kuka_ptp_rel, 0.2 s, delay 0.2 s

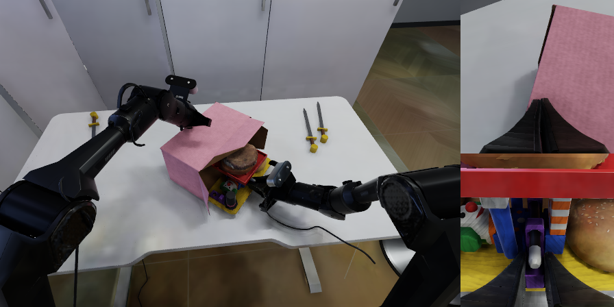R joints 5 107 -34 -56 -55 20, 360 -103 38, 57 73 -39, 79 -61 1, 14. L joints -23 114 -105 -4 43 1, 504 56 158, 59 -26 -76, -41 -91 0, 0. Camera -15 -10 607, 65 -5 -76, -7 -100 0

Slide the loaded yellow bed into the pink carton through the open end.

R: PTP_REL {A1 2.12, A2 1.40, A3 -2.89, A4 1.41, A5 1.63, A6 0.83}
R: GRIP(0.0)
